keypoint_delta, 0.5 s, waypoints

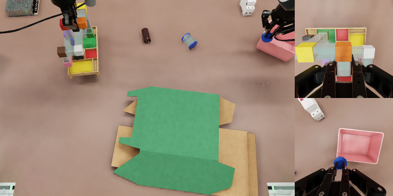R 467 725 576, -2 100 -1, 90 2 -44, 17. L -223 605 511, -1 100 0, 11 1 -99, 24. Camera 834, 1 92 40, 100 -1 0

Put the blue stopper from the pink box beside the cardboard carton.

R422490461521500492492499512 L512511510495499523508499474
